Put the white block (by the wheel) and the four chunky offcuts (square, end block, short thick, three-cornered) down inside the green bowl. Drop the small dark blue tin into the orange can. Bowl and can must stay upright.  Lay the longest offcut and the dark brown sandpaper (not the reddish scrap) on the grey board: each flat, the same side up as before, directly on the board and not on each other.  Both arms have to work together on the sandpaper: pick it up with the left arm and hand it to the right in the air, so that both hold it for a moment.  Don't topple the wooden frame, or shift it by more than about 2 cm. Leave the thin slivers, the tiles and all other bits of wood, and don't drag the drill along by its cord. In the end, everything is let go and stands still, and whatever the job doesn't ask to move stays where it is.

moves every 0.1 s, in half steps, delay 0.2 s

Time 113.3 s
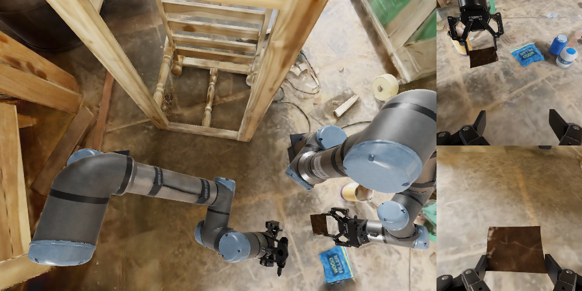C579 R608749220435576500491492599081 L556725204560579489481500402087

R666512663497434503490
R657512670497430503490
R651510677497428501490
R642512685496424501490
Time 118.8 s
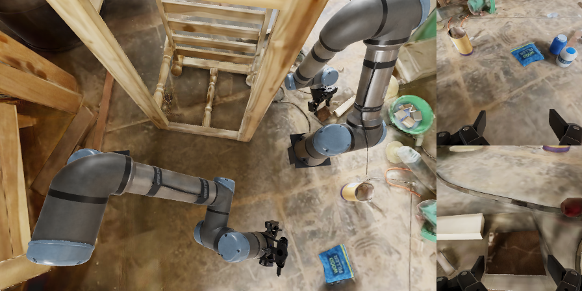C579 R642799361541572444420500440087 L556725205560579489481500402087

R448334571
R445352573
R449370568
R463410549
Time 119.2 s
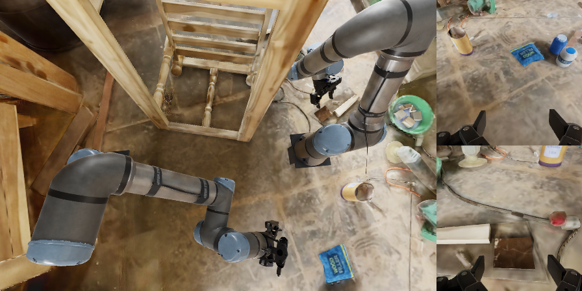C579 R638782366541572444420500440087 L556725205560579489481500402087

R475442532
R486468518
R491484510
R494492506
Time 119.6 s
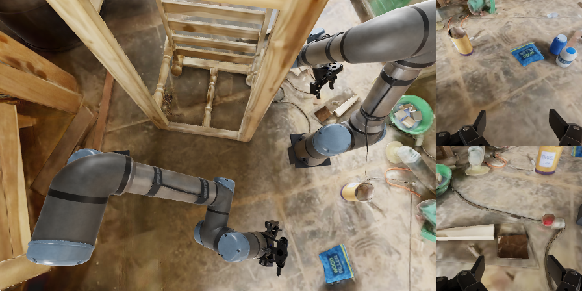C579 R633770372541572444420500440087 L556725205560579489481500402087

R496496505
R497498503
hold
hold
